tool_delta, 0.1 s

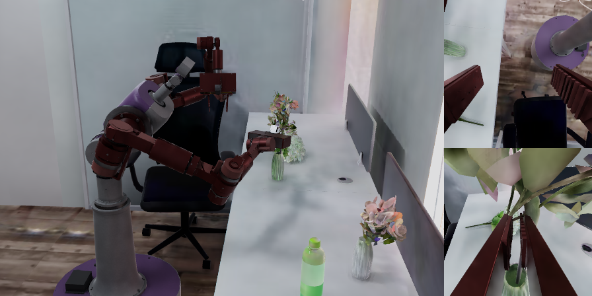R 253 699 2071, 48 16 86, 87 1 -49, 6. L -17 602 2158, 1 94 -35, -100 0 -1, 70. Base. Camera 902, 0 34 94, 100 0 0

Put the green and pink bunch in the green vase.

R440501505499498500494 L500500500500500500501 B500500500
